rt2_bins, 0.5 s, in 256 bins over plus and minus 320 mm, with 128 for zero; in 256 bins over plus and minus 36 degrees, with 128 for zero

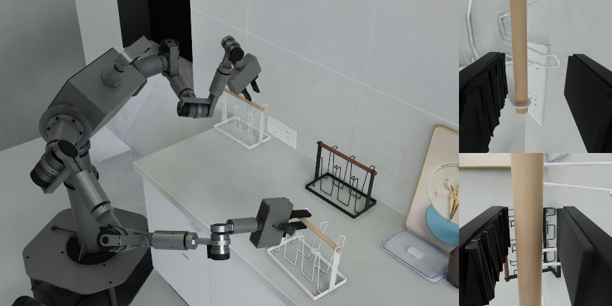R 762 -233 169, 63 71 -30, -18 -24 -95, 31. L 403 371 230, 18 44 -88, 43 77 47, 38. Camera 956 -1411 1213, -28 78 -56, 94 34 0

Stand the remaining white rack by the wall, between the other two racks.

0 128 128 128 128 128 128 251 128 128 128 128 128 128 122
